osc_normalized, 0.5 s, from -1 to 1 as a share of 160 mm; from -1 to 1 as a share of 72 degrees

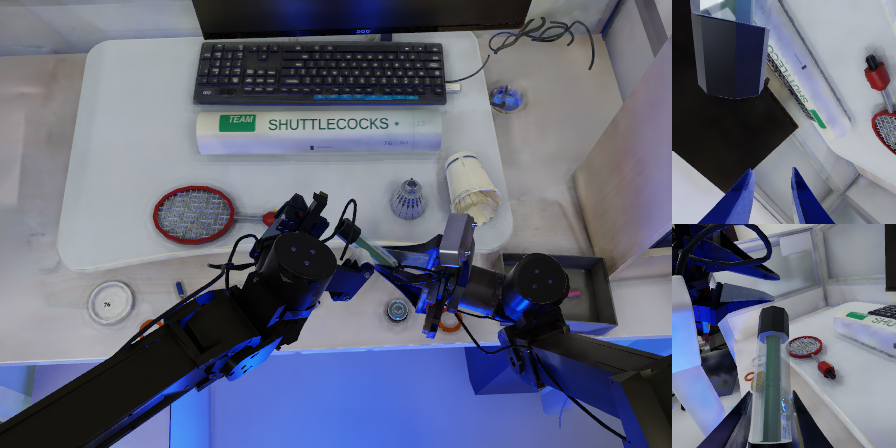R 303 -69 191, 36 93 3, 90 -34 -26, 26. L 353 47 253, 90 -9 -43, -32 53 -78, 27. Camera 14 5 909, 43 -2 -90, -5 -100 -1

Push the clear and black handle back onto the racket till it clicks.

[-0.001, 0.098, -0.112, 0.002, 0.129, 0.056, 1.00, 0.322, 0.379, -0.448, -0.293, 0.602, 0.084, 0.23]
